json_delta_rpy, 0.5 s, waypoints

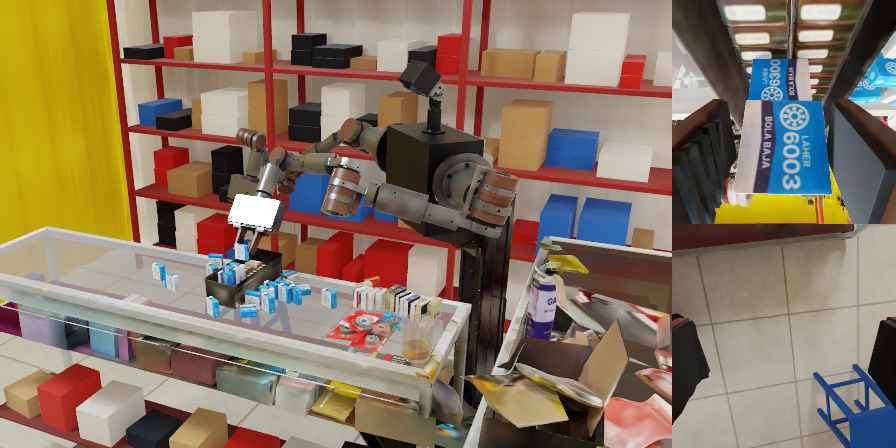R 460 -446 14, 25 2 -97, 62 -77 14, 72. L 563 79 119, 46 45 -76, -70 72 0, 39. Camera 896 1742 801, -32 -88 -34, -94 34 0

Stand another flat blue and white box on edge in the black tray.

{"right": {"position": {"x": 1.7, "y": 0.9, "z": 1.7}, "rotation": {"roll": 0.1, "pitch": -0.1, "yaw": -0.1}}, "left": {"position": {"x": 0.3, "y": -0.1, "z": -28.3}, "rotation": {"roll": 0.3, "pitch": 0.4, "yaw": -0.4}, "grip": 0.48}}
